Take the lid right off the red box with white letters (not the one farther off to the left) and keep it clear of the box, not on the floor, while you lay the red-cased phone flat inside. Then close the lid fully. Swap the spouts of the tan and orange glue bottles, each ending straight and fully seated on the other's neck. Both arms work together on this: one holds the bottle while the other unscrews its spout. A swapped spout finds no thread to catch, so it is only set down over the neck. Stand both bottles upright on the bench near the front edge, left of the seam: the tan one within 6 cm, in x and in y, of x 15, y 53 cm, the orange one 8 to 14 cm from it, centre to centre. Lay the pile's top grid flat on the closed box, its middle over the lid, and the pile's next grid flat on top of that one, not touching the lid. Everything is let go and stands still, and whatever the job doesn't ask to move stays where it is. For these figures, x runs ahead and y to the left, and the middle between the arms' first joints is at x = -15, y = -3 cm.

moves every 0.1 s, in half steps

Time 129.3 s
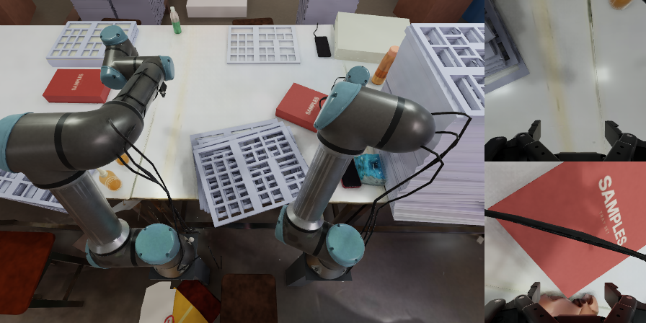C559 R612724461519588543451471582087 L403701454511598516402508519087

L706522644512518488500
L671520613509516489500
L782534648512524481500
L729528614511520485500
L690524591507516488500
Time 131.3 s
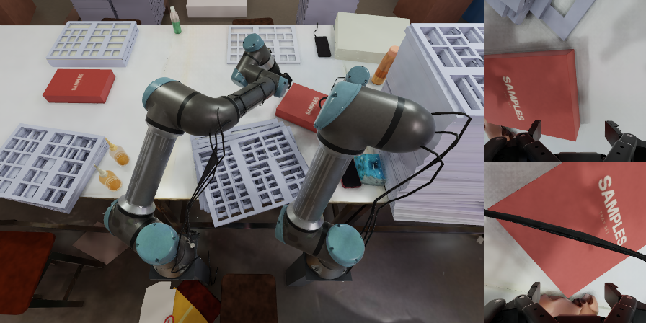C559 R612724461519588543451471582087 L546721486549585517425532558087

L613526470499510493500
L568518479500506496500
L538512488
L518508493
L511506496
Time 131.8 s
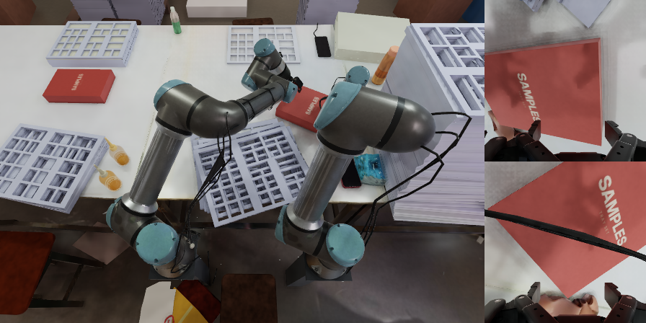C559 R612724461519588543451471582087 L557723484552584515428534560087

L506504496
L503504497
hold
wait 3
L498510499
L498520499
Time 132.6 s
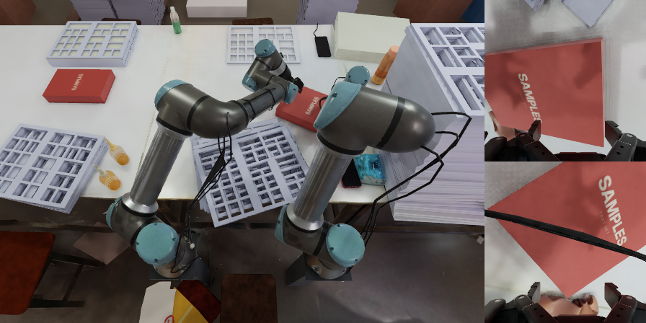C559 R612724461519588543451471582087 L558724483552584515428534561087

R500510500 L498528499
R501522498 L498534499
R501522498 L498528499
R502530496 L499530497
R500532496 L499528497
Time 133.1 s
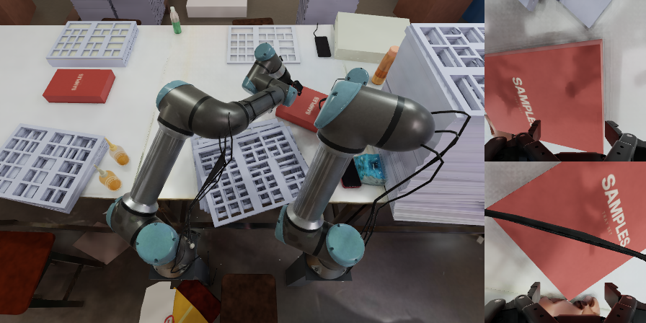C559 R612726461519588543451471582087 L558728483552584515428534561087

R500530496 L499526497
R500530496 L499526497
R499530497 L498526499
R499530497 L498524499
R499524497 L500520500
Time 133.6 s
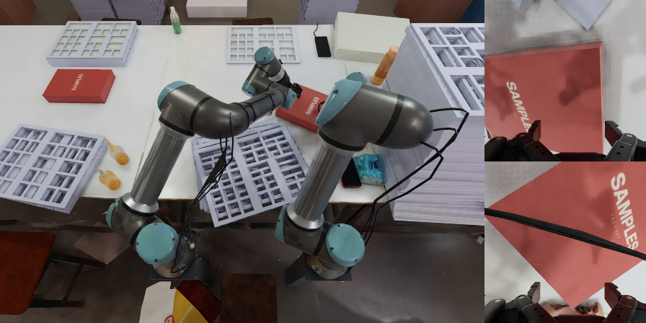C559 R612730461519588543451471582087 L558732483552584515428534561087

R501524498 L500520500
R501522498 L500518500
R501522498 L500518500
R501520498 L500516500
R498520499 L498516499
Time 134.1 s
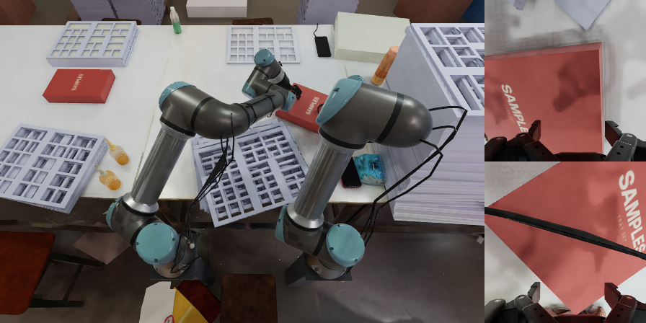C559 R612733461519588543451471582087 L558734483552584515428534561087

R498516499 L498512499
R498514499 L498512499
R498512499 L500512500
R498512499 L500512500
R498510499 L500510500
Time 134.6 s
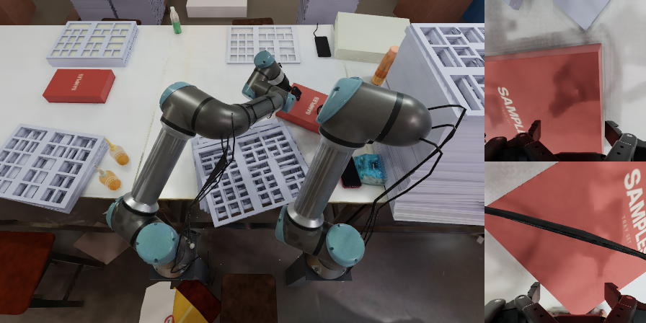C559 R612735461519588543451471582087 L558736483552584515428534561087

R498510499 L500508500
R498508499500498500484 L500506500500498500484
R498506499500498500484 L497504501500498500484
R499504497500498500484 L497504501500498500484
hold
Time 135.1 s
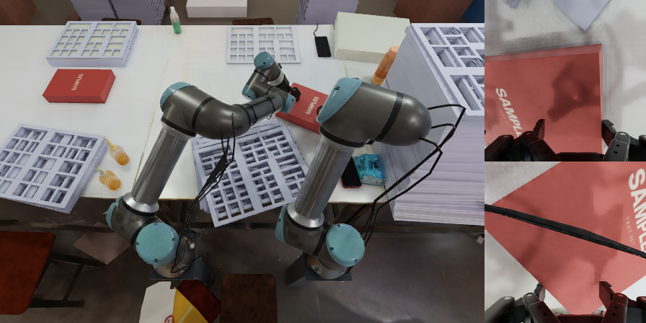C559 R612736461519588543451471582073 L557737483552584516427534560075

R498504499 L500502500500500500493
R496504500 L504502495
R496494500 L504490495
R496482500 L504480495
R496482500 L504480495
R496484500 L504480495
R497486503 L505482498
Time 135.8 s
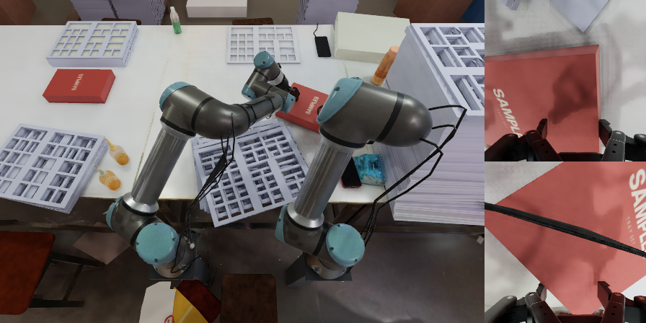C559 R612735460519588543451471582072 L557737483551584515427534560072

R497490503 L507484499
R497494503 L507486499
R497494501 L507486499
R497494501 L507488499
R497496501 L507488499
R497496501 L507488499
R497496501 L507488499
R497496501 L505488498
R497496503 L505488498
R497496503 L505488498
R497498503 L505488498
R497496503 L505488498
R497496503 L505488498
R497498501 L505490498
R497498501 L505490498
R497498501 L505490498
R497498501 L505490498
R497498501 L505490498
R497486503 L505478498
R497474503 L505466498
R497462503 L505454498
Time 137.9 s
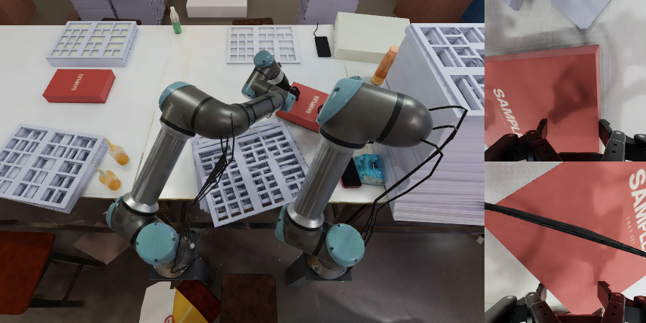C559 R612734460519588543451471582072 L557735483551584515427534560072

R497452503 L507446499
R497448503 L507440499
R495446502 L507438499
R495446502 L507438499
R495446502 L507438499
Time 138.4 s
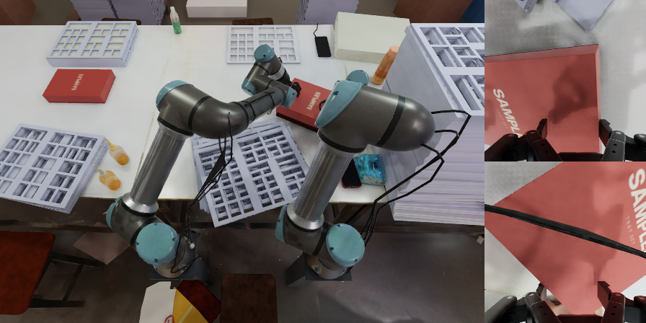C559 R612727460519588543451471582072 L557729483551584515427534560072

R495458502 L507448499
R491460507 L502450501
R485460509 L497452503
R477464514 L487456510
R468468519 L478460515
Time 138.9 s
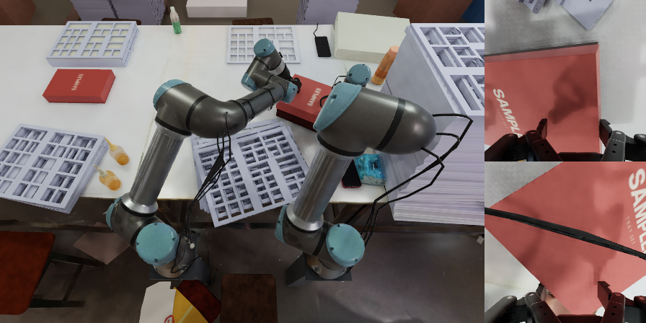C559 R611721461519588543451471582072 L556723483551585515427533559072

R460476522 L472468519
R457484525 L467474521
R454490526 L464480522
R453494528 L463484521
R451498527 L462486523
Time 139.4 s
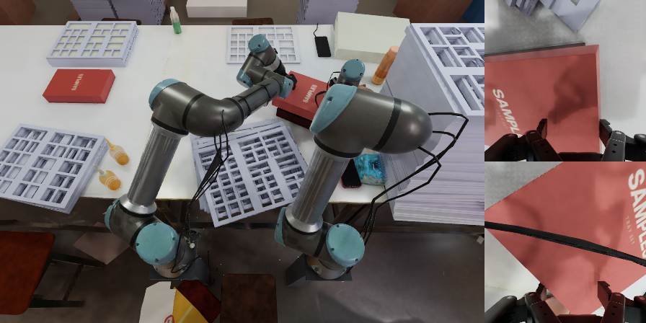C559 R606719464519588543451471582072 L551721486551585515427533559072

R451498527 L462486523
R451498527 L462486523
R451498527 L462488523
R451498527 L462490523
R451498527 L464492524
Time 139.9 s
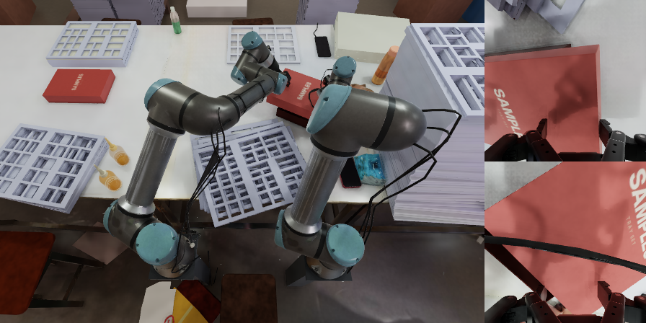C559 R599719468519588543451471582072 L544720490551584516427533560072

R451500527 L462494523
R451500527 L462494523
R451500527 L462494523
R451498527 L462494523
R451498527 L462494523
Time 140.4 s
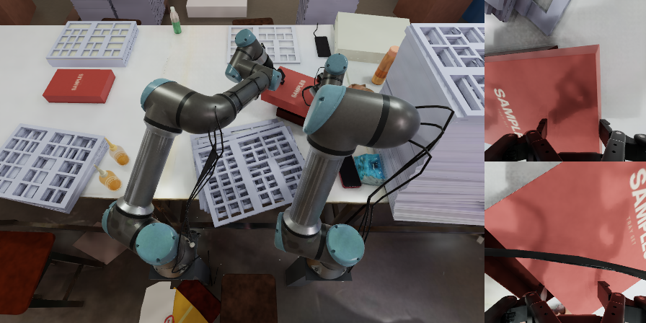C559 R594719471519588543451471582072 L538720494551584516427533560072

R451498527 L462494523
R461498520 L473494517
R461498520 L472494519
R460498522 L472494519
R457498523 L468494519
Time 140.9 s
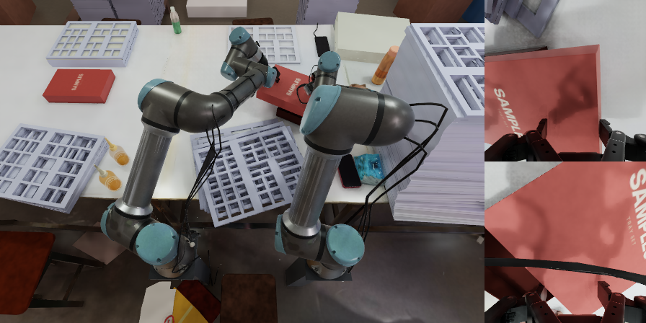C559 R588719475519588543451471582072 L533720497551584516427533560072

R454500526 L464494522
R453500528 L464494522
R451500527 L462494523
R451498527 L462494523
R451498527 L462494523
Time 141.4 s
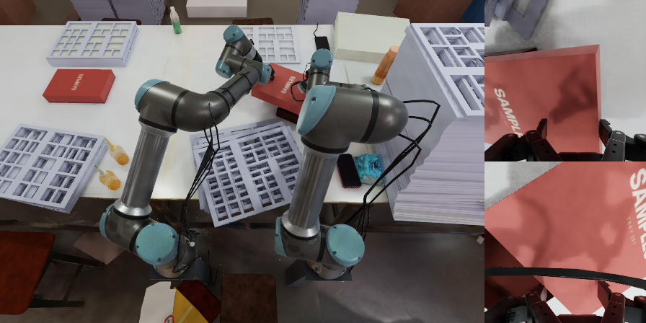C559 R581719479519588543451471582072 L526720501551584516427533560072

R451498527 L462494523
R451498527 L462494523
R451498527 L462494523
R451498527 L462494523
R449498526 L462494523
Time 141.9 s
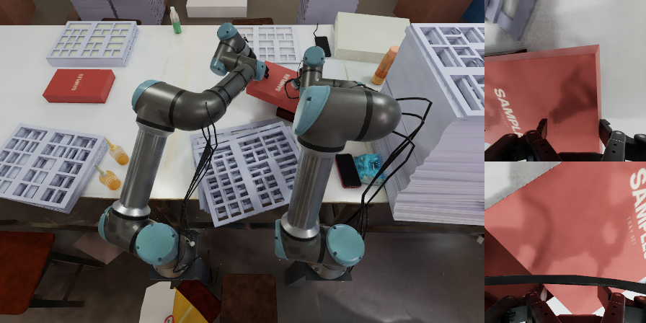C559 R575719482519588543451471582072 L520720504551584516427533560072

R449498526 L462494523
R449498526 L462494523
R449498526 L462494523
R451498527 L464494524
R451498527 L464494524
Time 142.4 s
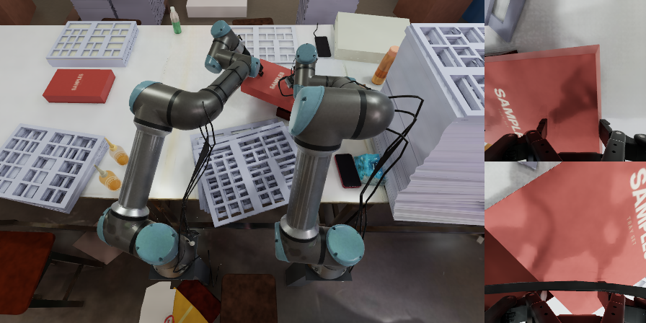C559 R568719486519588543451471582072 L513720508551584516427533560072

R451498527 L463494525
R451500527 L461494525
R449500526 L461494525
R449500526 L462494523
R449498526 L462494523500502500500
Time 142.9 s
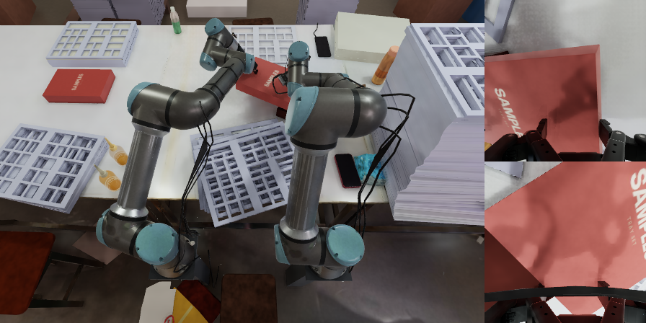C559 R562719490519588543451471582072 L506720512551584516427533560072

R449498526 L462494523
R461498520 L473494517
R461498520 L473496517
R460498522 L471496518
R457498523 L468496519
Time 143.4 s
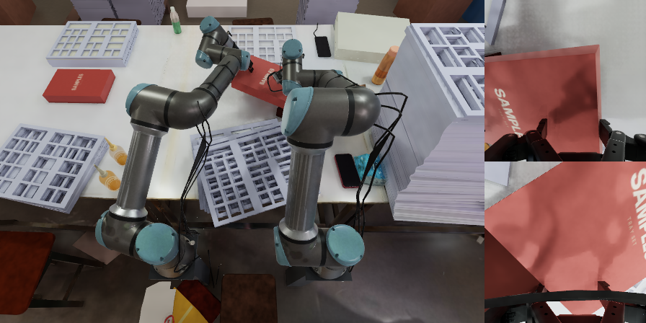C559 R557719493519588543451471582072 L501720515551585515427533560072

R454498526 L464494522
R452498525 L464494524
R451498527 L462494523
R449498526 L462494523
R449498526 L462494523
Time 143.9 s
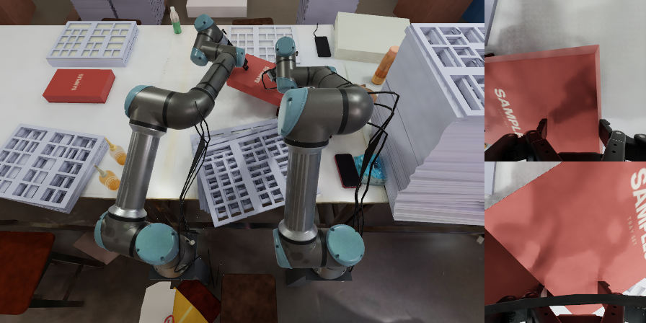C559 R551719496519588543451471582072 L495720519551585515427533560072

R461498520 L473494517
R462498518 L473494517
R463498519 L476494516
R462498518 L473494517
R462498518 L473494517
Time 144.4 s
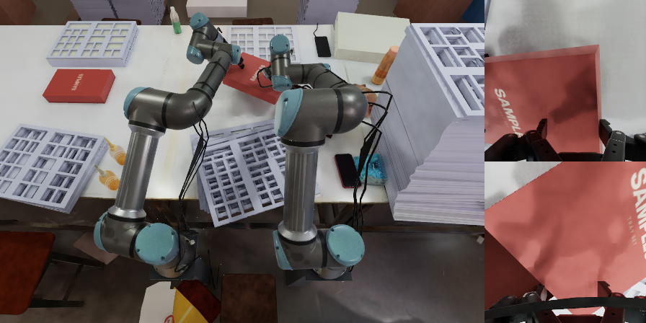C559 R545719500519588543451471582072 L490720522551585515427533560072

R463498519 L476496516
R466498518 L478496515
R469498515501500503500 L481496514
R470498513 L482494512
R473498512 L484494511
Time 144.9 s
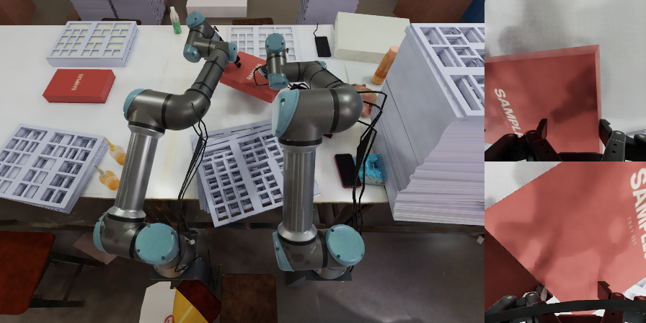C559 R541719502519588543451471582072 L486720524551585515427533560072

R474498510 L485494509
R476498511 L488494508
R479498508 L491496507
R482500507 L493498506
R484504506 L497500503
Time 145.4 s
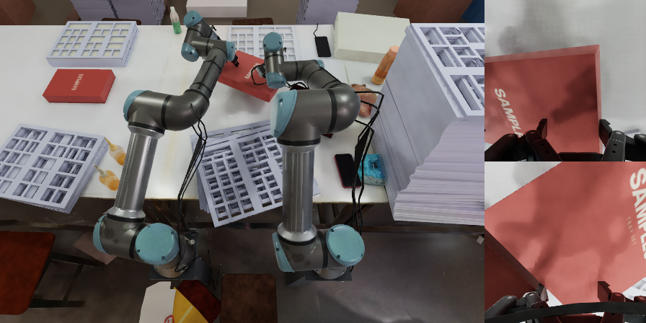C559 R539719503519588543451470582072 L483720526551585515427533560072

R487504505 L497502503
R487506505 L499502502
R487506505 L499502502
R488506503 L499502502
R488504503 L499502502
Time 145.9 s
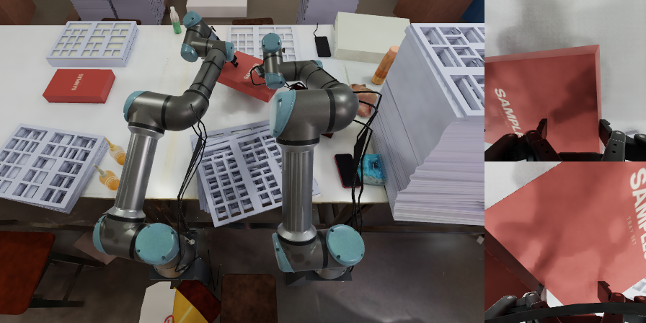C559 R538721504519588543451471582072 L482721526551585515427533560072

R489504504
R489504504 L500502500
R489502504
R492502503 L503500499
R492504503 L504502500
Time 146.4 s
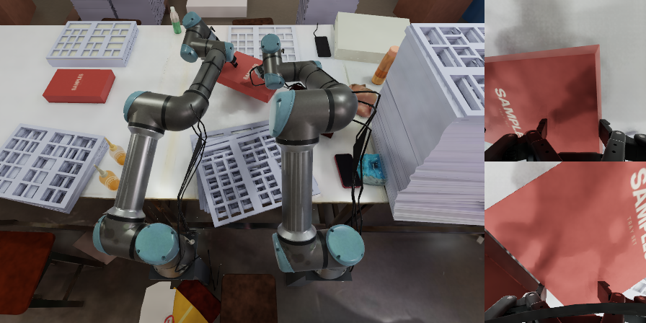C559 R537721504519588543451471582072 L482722526551585515427533560072

R493504501 L504504500
R493506501 L505506498
R493506501 L505506498
R493506501 L505504498
R493504501 L505502498
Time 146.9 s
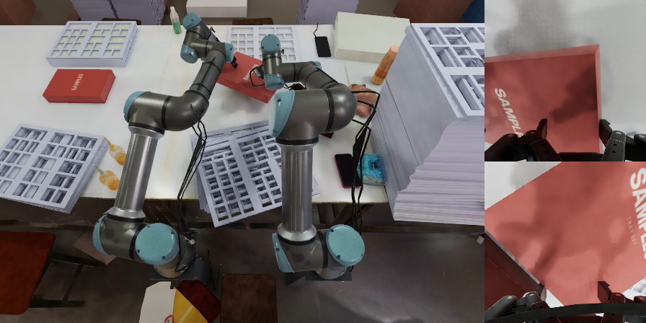C559 R537722504519588543451470582072 L482723527551585516427533560072

R493502501 L505500498
R494500499 L505498498
R494500499 L505498498
R494498499 L505498498
R494498499 L505498498
R493498501 L505496498
R493498501 L505496498
R493498501 L505496498
R493498501 L505496498
R493498501 L505496498
R493498501 L505496498
R493498501 L505496498
R493508501 L505508498
R493520501 L505520498
R493530501 L505530498
R494538499 L505538498
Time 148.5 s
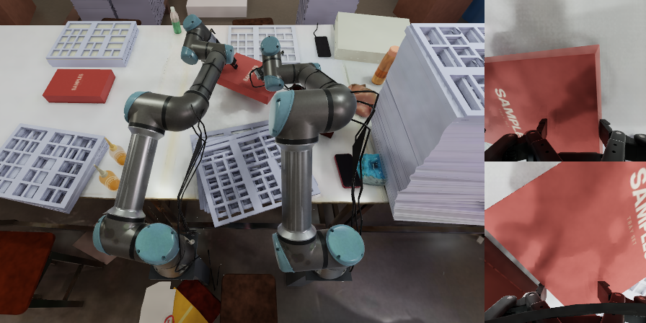C559 R537724504519588543451470582072 L482724527551585516427533560072

R494544499 L505542498
R494544499 L505542498
R494546499 L505544498
R494546499 L505544498
R494536499 L505534498
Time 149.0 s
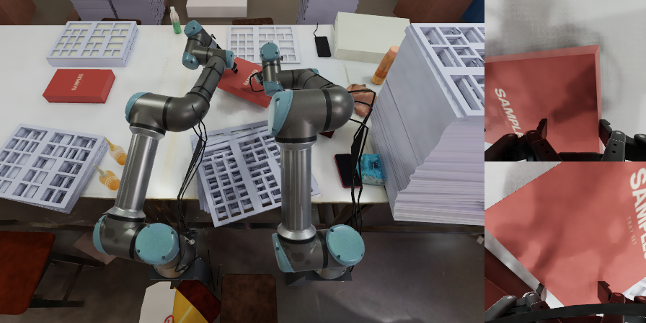C559 R537731504519588543451470582072 L482732527551585516427533560072

R494528499 L505526498
R494522499 L505520498
R494516499 L505514498
R494512499 L505510498
R494508499500500500516 L505506498500500500516
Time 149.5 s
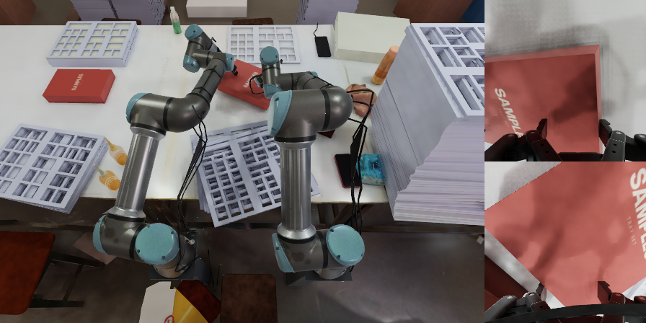C559 R537734504519588543451470582072 L482735527551585516427533560072

R494506499500500500516 L505502498500500500516
R494504499500500500516 L505500498500500500515
R494502499500500500516 L505500498500502500516
R497492501 L501496498500500500507
R499484502 L498496499
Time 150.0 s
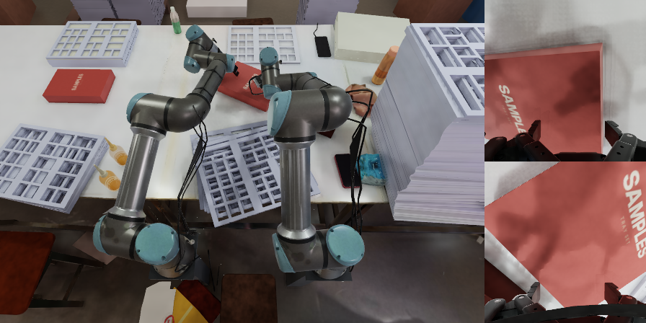C559 R536735504518588543451470582087 L482736526551585515427533560087

R500478500
R500474500 L500496500
R500470500 L499494502
R500470500
R500472500
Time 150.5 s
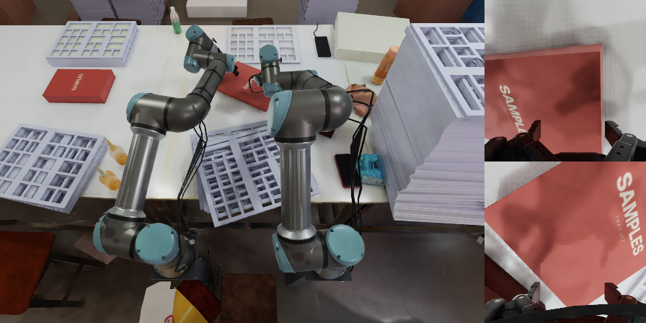C559 R536732504519589543451471582087 L482736526551585515427533560087

R500474500
R502474501
R502476501
R501478503
R502480501
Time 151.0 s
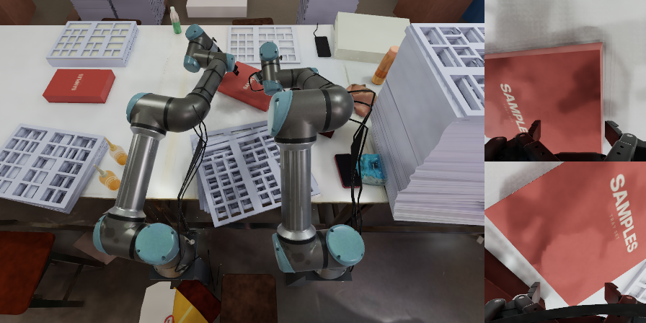C559 R536730504519589543451471582087 L482735526551585515427533560087

R502480501 L498504499
R500482500 L499504497
R500484500 L499504497
R500484500 L501504498
R502486501
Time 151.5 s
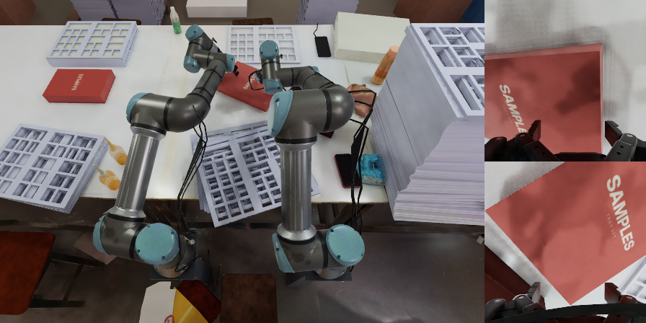C559 R536728504519589543451471582087 L482736526551585515427533560087

R502486501
R502486501
R502484501
R500484500
R500484500
